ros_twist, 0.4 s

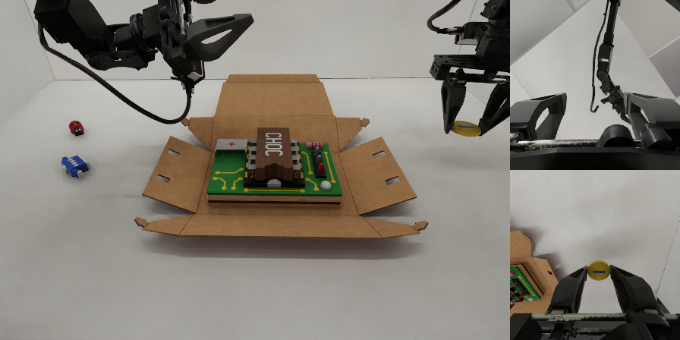R 337 -332 80, -1 1 -100, -17 -99 -1, 43. L 339 30 257, -4 -96 29, -82 -13 -56, 67. Camera -110 -3 320, 80 2 -60, 2 -100 -1

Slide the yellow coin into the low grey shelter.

right_twist: {linear: {x: -0.004, y: 0.195, z: 0.150}, angular: {x: 0.79, y: -0.04, z: 0.47}}
right_gripper: {position: 0.024}
left_twist: {linear: {x: 0.000, y: 0.000, z: 0.000}, angular: {x: 0.00, y: 0.00, z: 0.00}}
left_gripper: {position: 0.067}
